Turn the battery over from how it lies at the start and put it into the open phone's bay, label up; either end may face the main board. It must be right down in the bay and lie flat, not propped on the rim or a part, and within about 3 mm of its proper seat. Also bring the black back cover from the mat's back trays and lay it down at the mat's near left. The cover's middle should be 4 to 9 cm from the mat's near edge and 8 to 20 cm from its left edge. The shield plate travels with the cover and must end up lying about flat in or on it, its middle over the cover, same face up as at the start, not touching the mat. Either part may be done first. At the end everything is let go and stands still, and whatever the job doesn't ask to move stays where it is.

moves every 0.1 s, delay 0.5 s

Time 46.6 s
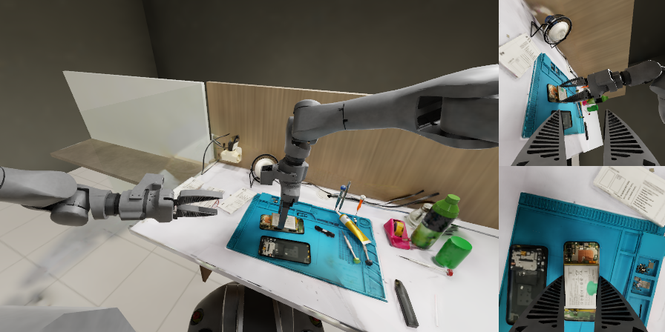C531 R530639381493600500516501599058e587531323 L479603365595521524527406477075e390515297 E500530

hold
hold
hold
hold
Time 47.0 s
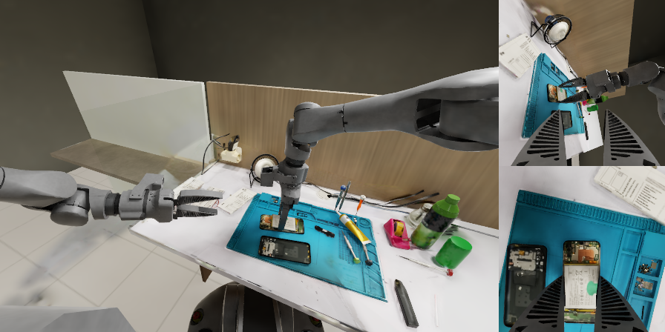C531 R531640381493600500516501599058e587532323 L479603365595521524527406477075e390515297 E500530

R500500501501500500514
R500500501501500500506
hold
hold
hold
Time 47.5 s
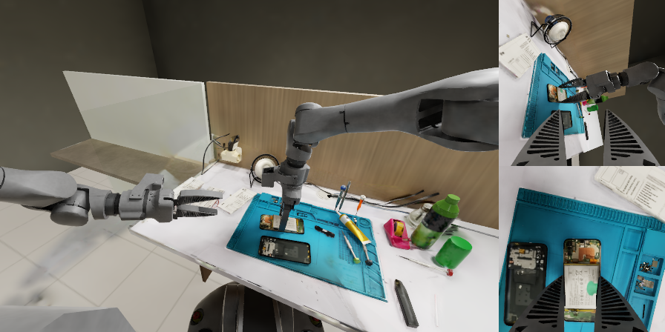C531 R531640381493600500516501599058e587532323 L479603365595521524527406477075e390515297 E500530

hold
hold
R499486500500500500504
R499472499
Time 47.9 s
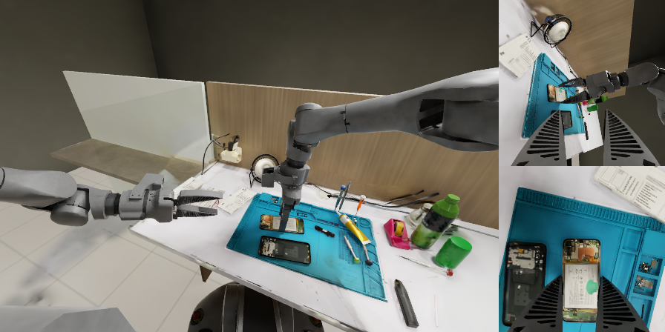C531 R531640381493600501515500599065e588532323 L479603365595521524527406477075e390515297 E500530

R499464500500500500511
R500463501500500500510
R500477501500500500506
R500491501
R499498499
R499499499
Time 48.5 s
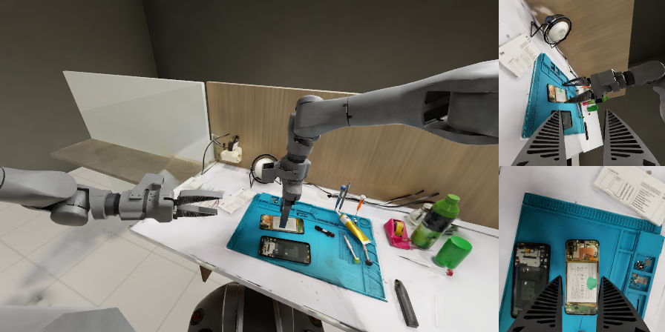C531 R531634381493600501515500599069e588528323 L479603365595521524527406477075e390515297 E500530

hold
hold
hold
hold
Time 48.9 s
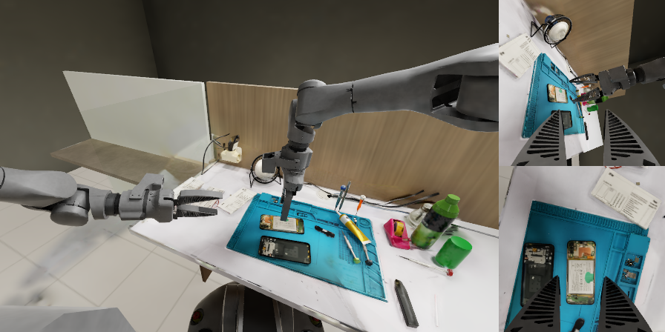C531 R531627382494600501515500599076e589524323 L479603365595521524527406477075e390515297 E500530

hold
hold
hold
hold
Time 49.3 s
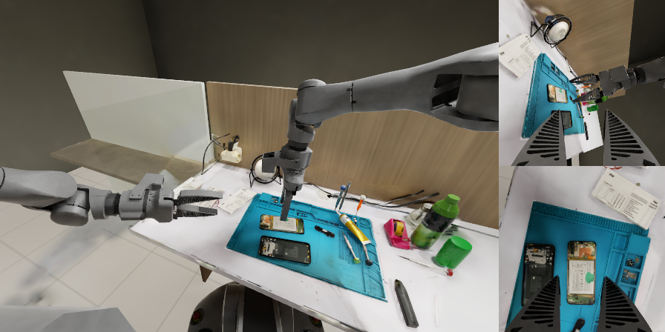C531 R531627381493600501515500599076e588524323 L479603365595521524527406477075e390515297 E500530

hold
hold
hold
hold
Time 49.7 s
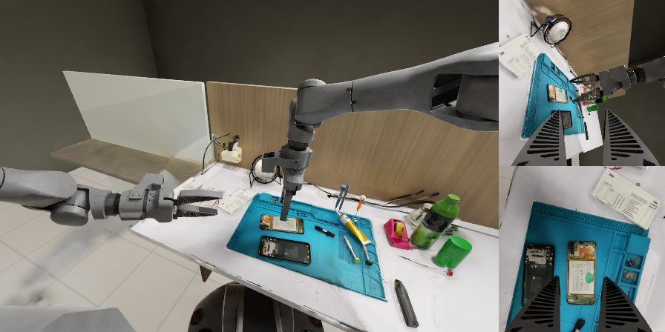C531 R531627381493600501515500599076e588524323 L479603365595521524527406477075e390515297 E500530

hold
hold
hold
hold
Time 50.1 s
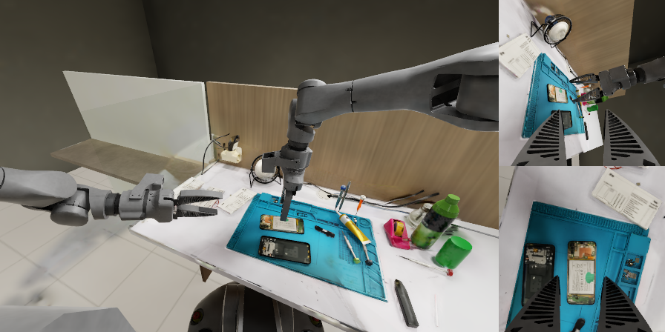C531 R531627381493600501515500599076e588524323 L479603365595521524527406477075e390515297 E500530

done
